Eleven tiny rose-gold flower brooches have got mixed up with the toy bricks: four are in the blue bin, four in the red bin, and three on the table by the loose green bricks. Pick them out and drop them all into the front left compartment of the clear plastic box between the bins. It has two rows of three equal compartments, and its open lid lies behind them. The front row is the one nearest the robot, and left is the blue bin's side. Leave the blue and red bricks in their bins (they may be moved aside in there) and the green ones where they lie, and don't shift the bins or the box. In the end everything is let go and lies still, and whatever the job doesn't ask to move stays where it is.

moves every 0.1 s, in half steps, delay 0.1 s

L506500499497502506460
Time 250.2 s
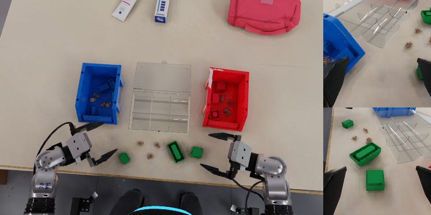C572 R529676274410532530531499595082e564657214 L461679285581535546546509412082e427657218

L514500498493502511460
L526500497486506522460
L534498496483508528472
L541502491478508535485
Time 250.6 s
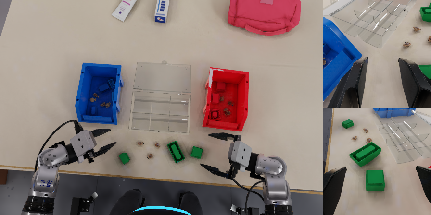C572 R529676274410532530531499595082e564657214 L464678284579544542543509410032e425655220

L543506489476508537495
L540510483476508539500
L538516480474508539500
L534524478474508539500
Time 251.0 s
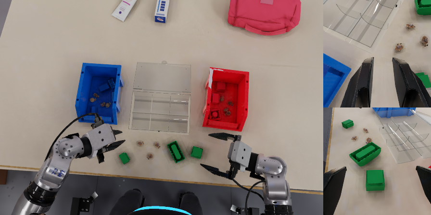C572 R529676274410532530531499595082e564657214 L471678284569565532536508407022e422651230

L528528481476508537500
L516530482479504529500
L510528485483504524500
L509524489486504522500
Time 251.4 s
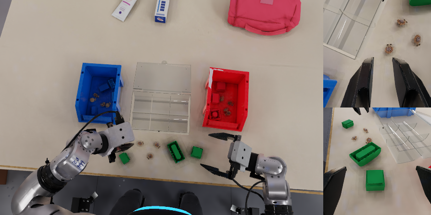C572 R529676274410532530531499595082e564657214 L477681281556580520529503404022e424649243

L509518493488504519500
L507518495490502519500
L502514498493500513500
L502514500493500513500
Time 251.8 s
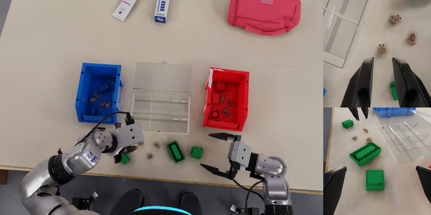C572 R529676274410532530531499595082e564657214 L479683279548587512525500403022e428648250

L504512502494502515500
L505508506496502515500
L498508504497500510500
L496504504
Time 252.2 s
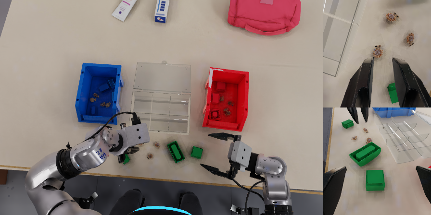C572 R529676274410532530531499595082e564657214 L480685279542590507523497403022e430648254

L497500508
L499498510
L499496510
L499496508
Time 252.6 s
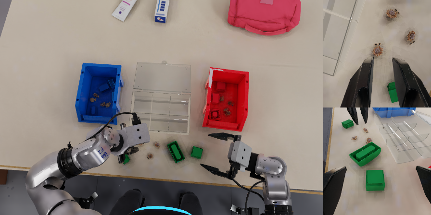C572 R529676274410532530531499595082e564657214 L480686279541591507524497403022e431647255

L500498504
hold
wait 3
L505514506
L509528509
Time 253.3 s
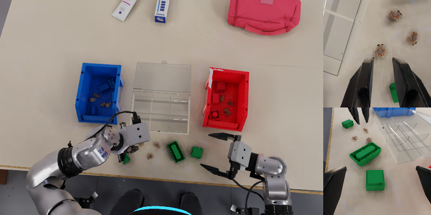C572 R529676274410532530531499595082e564657214 L480686280541591508524498403022e431648255

L509532507
L506530503
L504522500
L504516500
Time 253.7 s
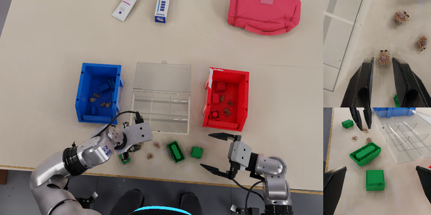C572 R529676274410532530531499595082e564657214 L481690281541591508524498403022e432649255

L502510498500500500485
L500506496500500500486
L499506492496500500493
L499506490
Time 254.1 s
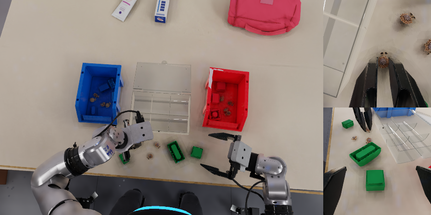C572 R529676274410532530531499595082e564657214 L482691282541591511525501403012e433650255

L499506490
L499506490
L497496490
L495486491
L489470491
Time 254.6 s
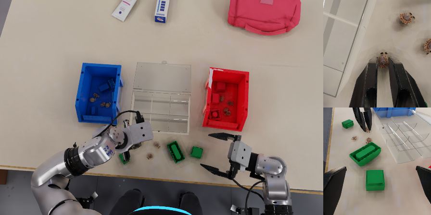C572 R529676274410532530531499595082e564657214 L481691281540591510525499403012e432650255

L488454499
L494462505
L500478504
L503490506
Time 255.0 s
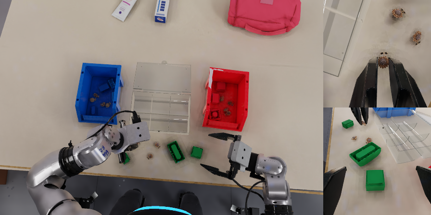C572 R529676274410532530531499595082e564657214 L479686280540591508525497403012e431648255

L503490506
L501492506
L501494506
L500496504
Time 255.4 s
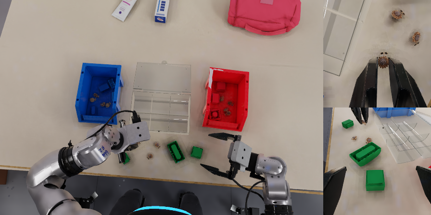C572 R529676274410532530531499595082e564657214 L480686280540591508525498403012e431647255

L500496502
L500498502
hold
hold
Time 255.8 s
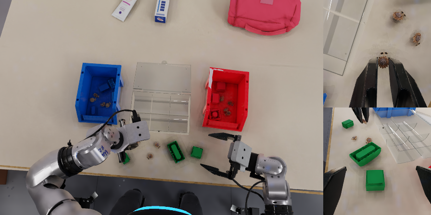C572 R529676274410532530531499595082e564657214 L480685281540591509525499403012e431647255

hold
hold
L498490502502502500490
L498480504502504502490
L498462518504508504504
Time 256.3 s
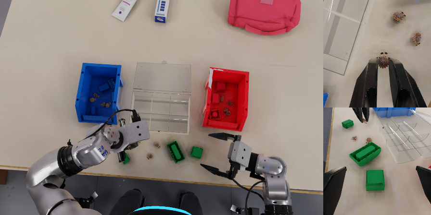C572 R529676274410532530531499595082e564657214 L480684281540591509524499403012e431646256

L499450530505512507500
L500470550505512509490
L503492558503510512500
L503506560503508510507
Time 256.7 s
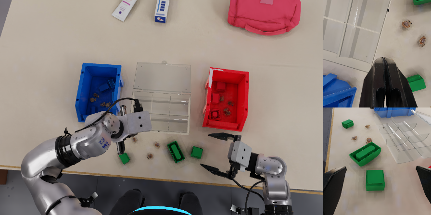C572 R529676274410532530531499595082e564657214 L480676288538592511517504401000e432639261

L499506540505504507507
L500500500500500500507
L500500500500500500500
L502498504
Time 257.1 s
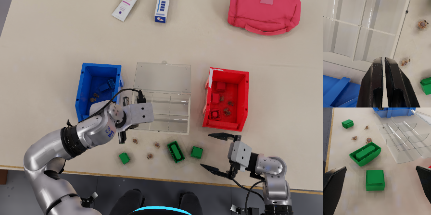C572 R529676274410532530531499595082e564657214 L480677292535593510514505401004e434636264

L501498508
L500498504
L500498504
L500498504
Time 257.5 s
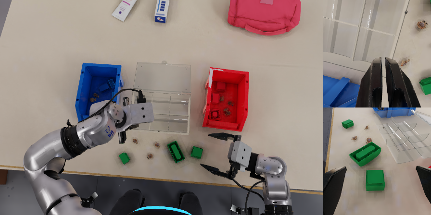C572 R529676274410532530531499595082e564657214 L481677293535593510514505401005e434636264

L500498500502504504515
L500498496505510506515
L497500488505520511508
L496502480506526515500
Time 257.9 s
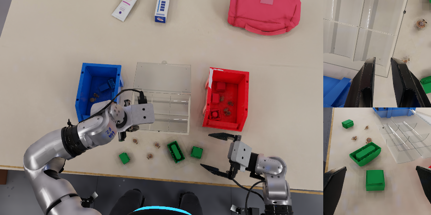C572 R529676274410532530531499595082e564657214 L481677292534594509510506401019e434635264

L493502477506532519500
L493504471506534521500
L493506471507536523500
L493508471505536524500
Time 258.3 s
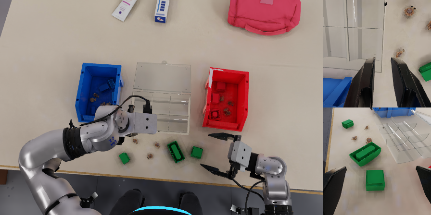C572 R529676274410532530531499595082e564657214 L480677288525597508490510401019e434631265

L491512475505536524500
L489518475505534524500
L490522481507536523500
L492524485507534523500
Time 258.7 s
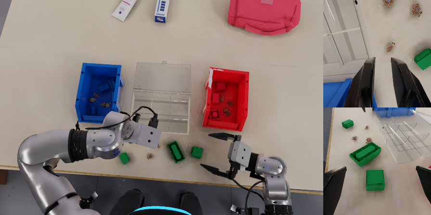C572 R529676274410532530531499595082e564657214 L478679284513599507468511406019e436628266

L495518491504524516500
L495518494504518514500
L494518499503516512500
L496518500505520511500
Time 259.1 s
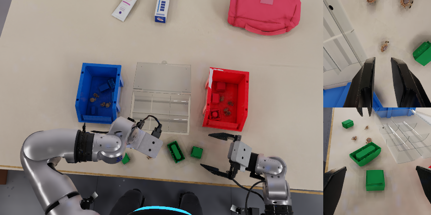C572 R529676274410532530531499595082e564657214 L478682282504600508453509412019e438627268

L496514500503514510500
L496512504503512508500
L497514508503512510500
L497512508503510508500
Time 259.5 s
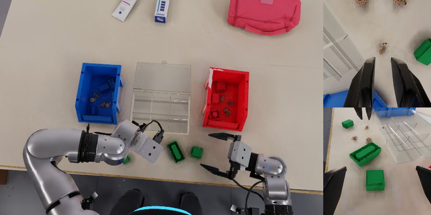C572 R529676274410532530531499595082e564657214 L477684282500600510444508417019e439627268

L498508504502506504500
hold
hold
hold
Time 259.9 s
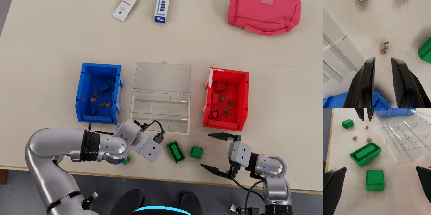C572 R529676274410532530531499595082e564657214 L477685283498599511442508419019e440628269

hold
L500516498
L502530498
L502532500
L500528504
L500518504
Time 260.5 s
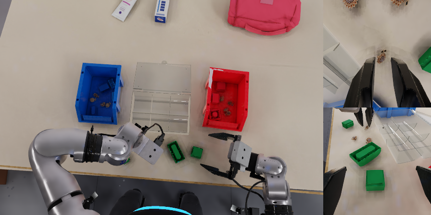C572 R529676274410532530531499595082e564657214 L477690282497599510441507419019e440630269

L500512502
L500506502502500500489
L502506500500500500488
L502506502500500500493
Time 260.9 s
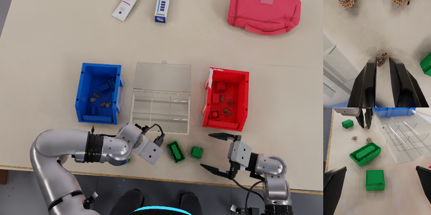C572 R529676274410532530531499595082e564657214 L477691282497599510441506419012e440631269

L502506502
L502506502
L502506502
L502496500
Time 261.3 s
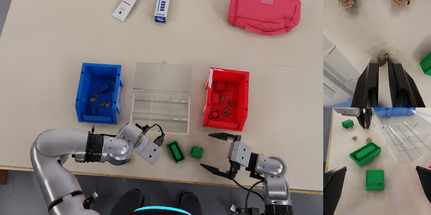C572 R529676274410532530531499595082e564657214 L477691282497599510441506419010e441631269

L502486502
L502470500
L502458498
L504470498
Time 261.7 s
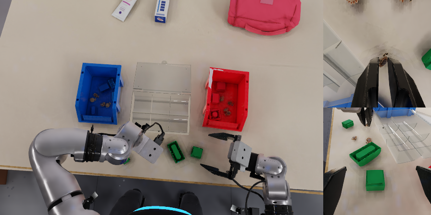C572 R529676274410532530531499595082e564657214 L477688283497599511441507420010e440630269

L504486498
L502496498
L502496500
L502496500
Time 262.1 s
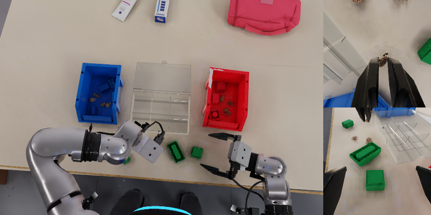C572 R529676274410532530531499595082e564657214 L477686283497599511441507419010e440628269

hold
hold
hold
hold
hold
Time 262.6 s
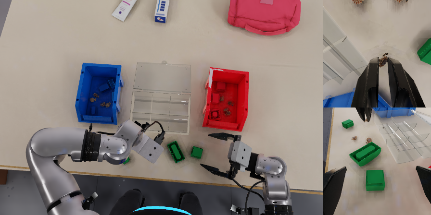C572 R529676274410532530531499595082e564657214 L477685283497599511441507419010e440628269

L502488498500496498500
L501478494499494494500
L505462507499488490500
L511454523500484486500
L516466551500480484500
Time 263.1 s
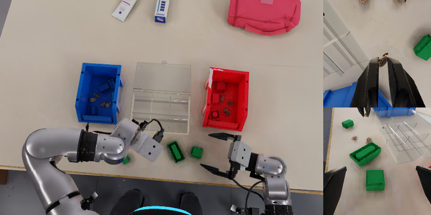C572 R529676274410532530531499595082e564657214 L478681283500600510446508417010e439626269

L514482565500478484500
L514492565500480484500
L509498541499488490500
L507512527499490492500
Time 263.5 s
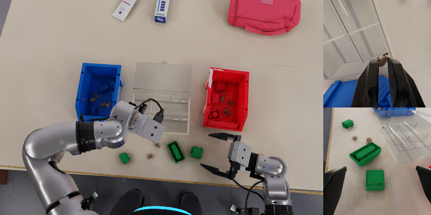C572 R529676274410532530531499595082e564657214 L480677293508599511457513411010e439626269

L506522521501492492500
L505526522501492492500
L504520520501492494500
L504516518501494494500
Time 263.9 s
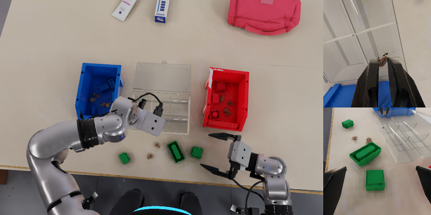C572 R529676274410532530531499595082e564657214 L480681296511599511462514409010e440629269

L503510512
L503510508500496496500
L505512506
L505516507500496496500
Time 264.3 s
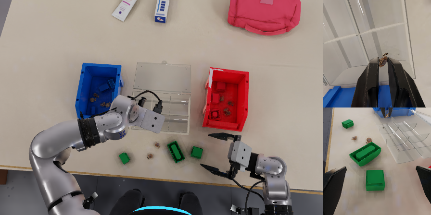C572 R529676274410532530531499595082e564657214 L481683298513599511464515408010e440630269

L503516508
L503510506502498498511
L502504504502498498511
L502500502500498498508
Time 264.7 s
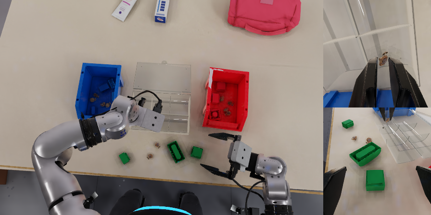C572 R529676274410532530531499595082e564657214 L481685298514598511466515407016e441632269

hold
hold
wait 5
L504486496498498498500
L509472489497496494500
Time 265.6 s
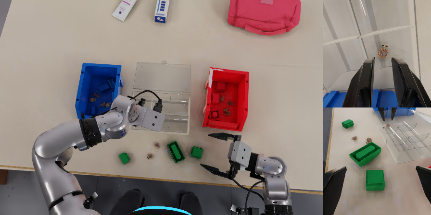C572 R529676274410532530531499595082e564657214 L481685298514598511467515407020e441632269

L513456470493488491500
L519446454490484485500
L520468433486484483500
L519492423484484484500
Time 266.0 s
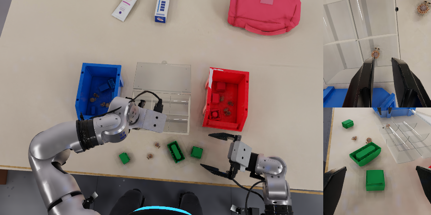C572 R529676274410532530531499595082e564657214 L484679293520598508475513404020e439631268

L514508428486486487500
L511512442491488489500
L509516453493492491500
L506518461493492493500
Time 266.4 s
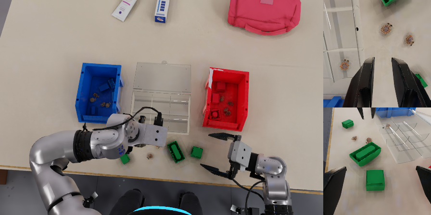C572 R529676274410532530531499595082e564657214 L486680280527596500484505401020e438636266

L505516469495494494500
L505512477496496496500
L504510481496498496500
L502510484
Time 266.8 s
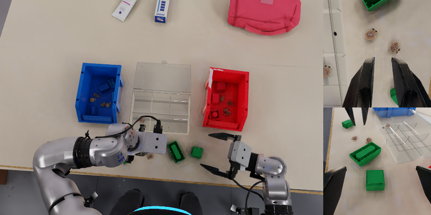C572 R529676274410532530531499595082e564657214 L487683275531595498488501401020e437641264

L500510482498498498500
L502510484498498498500
L502510484496498496500
L502510484
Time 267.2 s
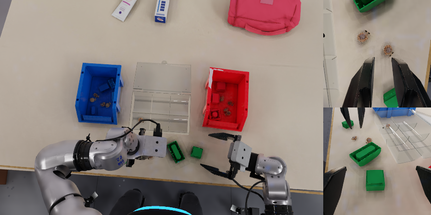C572 R529676274410532530531499595082e564657214 L487684273533594496490500401020e437643263

L501506488
L501502494e498494500
L500502496
L497502494
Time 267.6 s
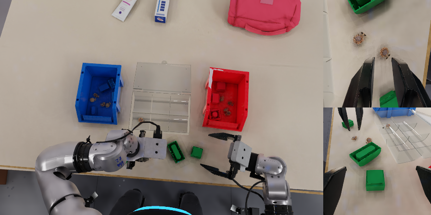C572 R529676274410532530531499595082e564657214 L488685272534594496490499401020e437644262

L495504494
L496504496
L498504496
L500502496
